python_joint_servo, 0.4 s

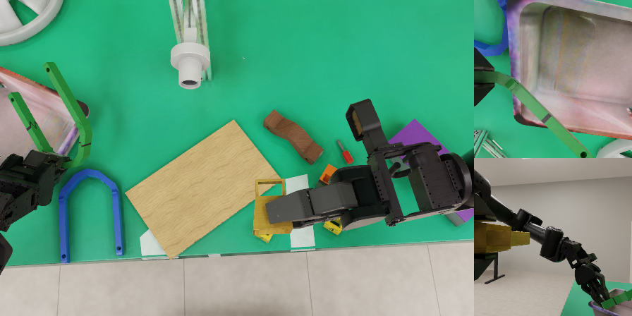R joints -39 -50 45 -90 -151 73 -2, 347 -53 334, -17 99 0, 2 0 -100, 36. L joints -27 70 -52 -109 160 -18 38, 513 324 117, 57 -17 -80, 77 -24 60, 12. Camera 207 4 978, 33 -1 -94, -4 -100 0
right.servo_j([-0.675, -0.867, 0.792, -1.571, -2.642, 1.275, -0.039])
right.gripper.move(0.036)
left.servo_j([-0.479, 1.218, -0.905, -1.901, 2.800, -0.319, 0.658])
left.gripper.move(0.012)

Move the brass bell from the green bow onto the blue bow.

right.servo_j([-0.677, -0.867, 0.795, -1.571, -2.640, 1.274, -0.035])
right.gripper.move(0.023)
left.servo_j([-0.567, 1.082, -0.840, -1.777, 2.757, -0.486, 1.016])
left.gripper.move(0.000)
